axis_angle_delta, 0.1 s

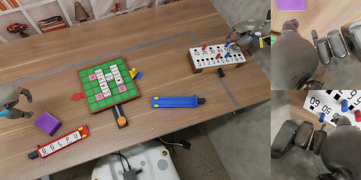R 553 -601 108, 0 0 -100, -94 33 0, 25, tips -62 -145 230, -58 -178 230, -30 -138 133, -6 -138 135, 8 -150 123. L 530 291 150, 0 0 -100, 100 -1 0, 40, tips -67 140 221, -68 192 222, -35 150 122, -17 156 123, 5 158 114. Camera 173 11 783, 41 -15 -90, -35 -94 0

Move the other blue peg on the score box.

right position: -1.2 0.6 -0.2; rotation: -0.02 -0.01 1.00 2.4; gripper: 2.8; thumb: 0.0 0.0 0.0; index: 0.0 0.0 0.0
left position: 0.0 0.0 0.0; rotation: -0.96 0.20 -0.21 0.1; gripper: 4.2; thumb: 0.0 0.1 0.0; index: 0.0 0.0 0.0; little: 0.0 0.0 0.0
